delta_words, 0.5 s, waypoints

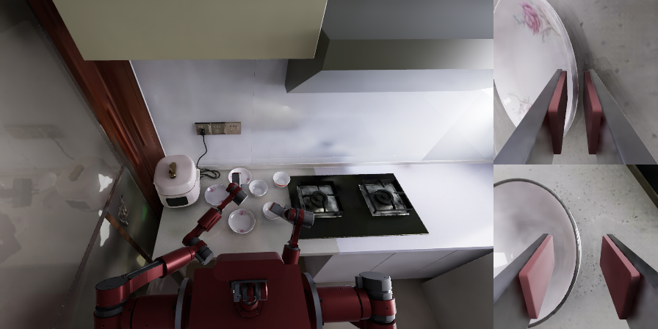R 207 1146 629, 0 87 49, 86 25 -44, 34. L -29 1170 836, 14 79 60, 3 60 -80, 11. Camera 1201, 1 75 66, 100 -1 0

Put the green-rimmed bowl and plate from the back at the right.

R down 8 away 3 tipaway 0 close 34 L right 1 down 2 away 4 tipaway 0 close 11
